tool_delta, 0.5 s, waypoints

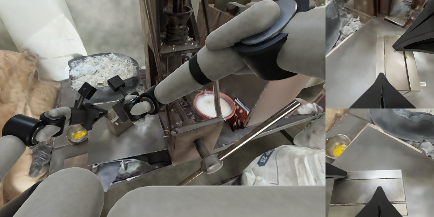R -161 441 429, -55 64 53, 69 0 72, 0. L -220 441 407, 54 55 63, 75 1 -66, 0. Base. Camera 640, 0 72 70, 100 1 0

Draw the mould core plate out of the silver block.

R493501501499500499500 L490492503499501500500 B500500502
